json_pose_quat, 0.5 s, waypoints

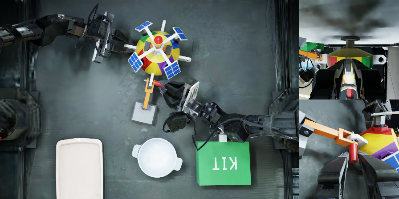R 106 -26 65, 53 78 -32, 67 -16 72, 14. L 225 71 63, -24 -92 -32, 97 -25 -1, 8. Camera -2 2 907, 8 1 -100, 0 -100 -1
{"right": {"position": [0.106, -0.026, 0.065], "rotation": [0.031, -0.490, -0.649, -0.581], "gripper": 0.014}, "left": {"position": [0.225, 0.071, 0.063], "rotation": [0.355, 0.640, 0.499, -0.464], "gripper": 0.008}}

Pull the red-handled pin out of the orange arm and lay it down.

{"right": {"position": [0.100, -0.044, 0.066], "rotation": [0.031, -0.491, -0.648, -0.582], "gripper": 0.000}, "left": {"rotation": [0.357, 0.640, 0.499, -0.463], "gripper": 0.000}}
